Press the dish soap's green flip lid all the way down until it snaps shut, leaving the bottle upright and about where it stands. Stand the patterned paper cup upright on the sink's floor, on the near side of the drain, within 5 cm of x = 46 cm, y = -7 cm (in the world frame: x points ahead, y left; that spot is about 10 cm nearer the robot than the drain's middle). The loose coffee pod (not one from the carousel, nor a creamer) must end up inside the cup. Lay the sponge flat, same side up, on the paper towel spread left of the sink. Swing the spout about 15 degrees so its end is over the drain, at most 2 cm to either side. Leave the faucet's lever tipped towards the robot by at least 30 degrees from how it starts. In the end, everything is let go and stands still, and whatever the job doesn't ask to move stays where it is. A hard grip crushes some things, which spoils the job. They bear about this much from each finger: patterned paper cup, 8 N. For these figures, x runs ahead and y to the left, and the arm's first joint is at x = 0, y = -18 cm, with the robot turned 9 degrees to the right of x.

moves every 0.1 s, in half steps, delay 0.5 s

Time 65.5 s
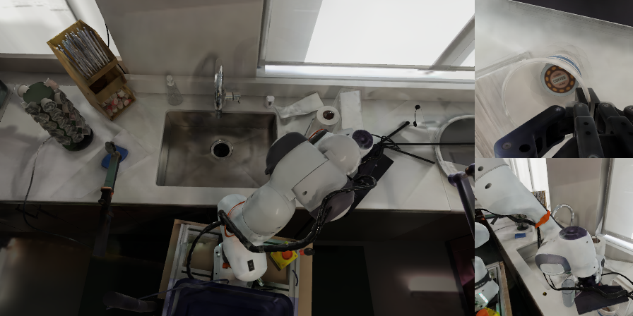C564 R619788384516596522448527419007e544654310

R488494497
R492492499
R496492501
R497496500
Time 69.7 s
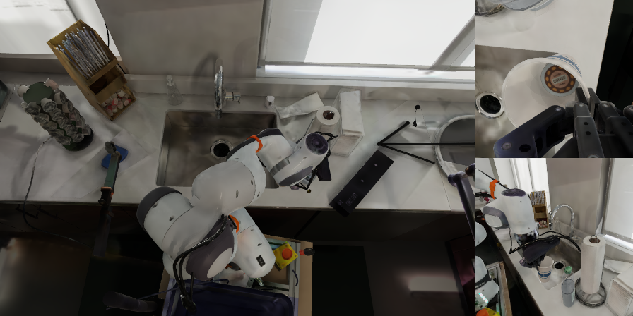C564 R554771358495599510507511401007e481650280

R445562592502488506500
R444562590502488506500
R439564586502490506500
R434564583502494503500
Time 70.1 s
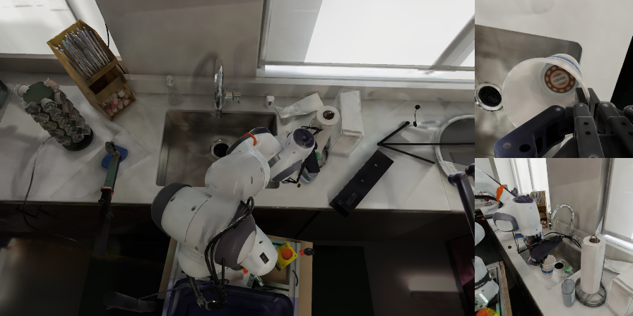C564 R547779366494599510515511402007e491647285

R430564580502496503500
R425564577
R421562572
R422562569504502502500
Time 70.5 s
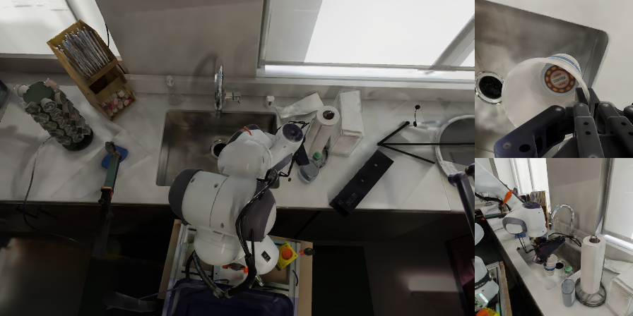C564 R539787375491599510523512403007e500645294

R418562564504502499500
R415564559
R411564555504504499500
R407562552504504499500
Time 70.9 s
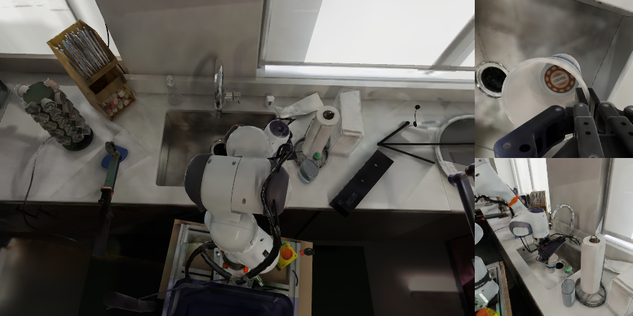C564 R529795383491599510526512404007e507645304

R406562548506506501500
R408562547504506502500
R410564543504504502500
R410566543504504499500
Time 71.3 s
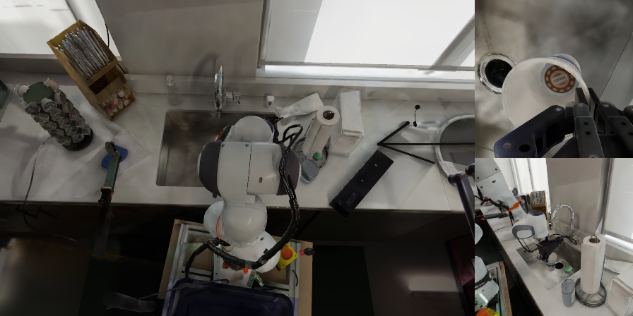C564 R518802388493599511527512404007e513647314

R412568542
R422580539
R433590536
R449594535
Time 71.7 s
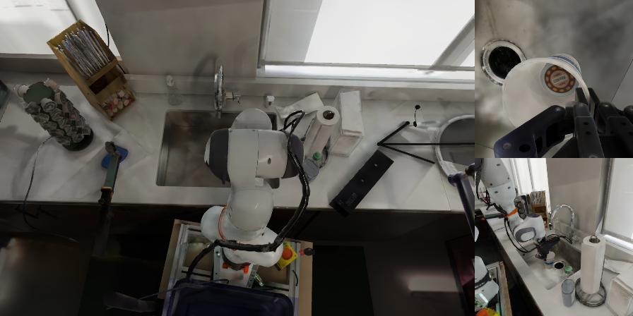C564 R505809392493599512526513404007e514651325

R466580532
R481576528
R490568527505504496500
R495562524506504498500
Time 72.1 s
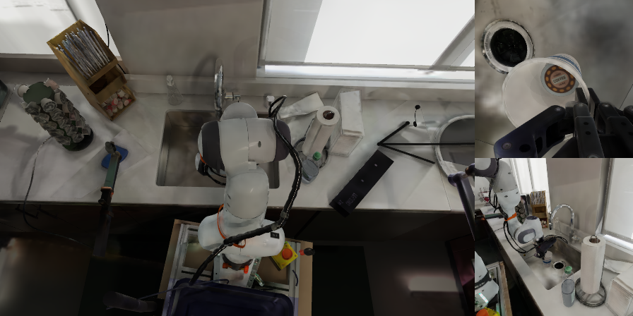C564 R493817394494599512526513404007e509657335

R494556522506504498500
R492550520
R494544519
R495540521
